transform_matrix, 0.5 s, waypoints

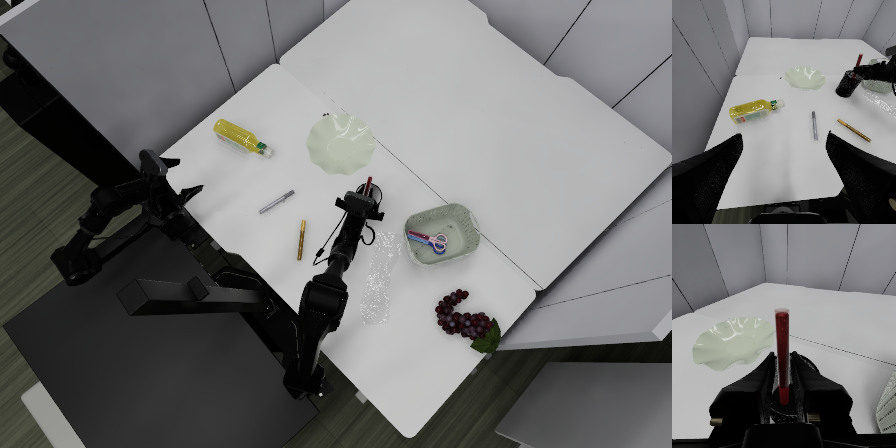R 476 -23 142, 83 47 -31, 49 -87 0, 18. L 100 308 250, 85 -2 -53, 0 -100 3, 100. Camera 77 -315 1392, 20 21 -96, 75 -66 1
right matrix: 0.268 0.491 0.829 0.476 0.155 -0.871 0.467 -0.023 0.951 0.003 -0.309 0.142; gripper: 0.018
left matrix: 0.534 -0.002 0.845 0.100 0.028 -0.999 -0.020 0.308 0.845 0.034 -0.534 0.250; gripper: 0.100

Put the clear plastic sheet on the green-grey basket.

right matrix: 0.248 0.505 0.827 0.473 0.151 -0.863 0.481 -0.018 0.957 0.006 -0.290 0.140; gripper: 0.032
left matrix: 0.534 -0.003 0.846 0.100 0.028 -0.999 -0.021 0.308 0.845 0.035 -0.533 0.250
